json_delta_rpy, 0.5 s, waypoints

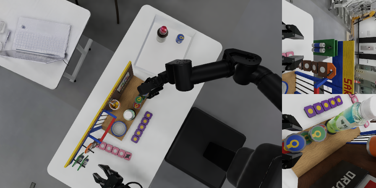R 552 -106 108, 26 42 -87, 85 -53 0, 52. L 562 341 225, 89 -3 -45, -3 -100 1, 40. Camera 523 4 1151, 4 -8 -100, -88 -48 0

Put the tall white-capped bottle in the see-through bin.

{"right": {"position": {"x": -4.3, "y": 11.7, "z": 60.6}, "rotation": {"roll": 4.0, "pitch": -3.4, "yaw": -2.6}, "grip": 0.72}, "left": {"position": {"x": 0.0, "y": 0.0, "z": -0.1}}}
